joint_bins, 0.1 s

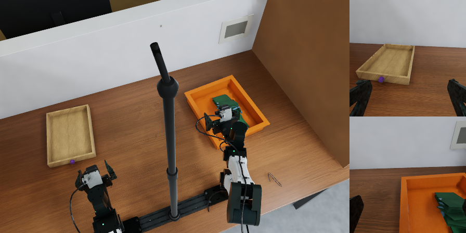R joints -26 45 9 30 -27 0, 292 -306 205, 100 2 -9, 1 -100 -5, 100. L joints 2 0 0 -5 0 -3, 242 257 165, 99 4 -11, 5 -100 4, 101. Camera -263 95 1187, 51 -19 -84, -35 -94 0

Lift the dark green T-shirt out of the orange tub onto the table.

126 134 134 125 128 126 251 128 128 128 128 128 128 255
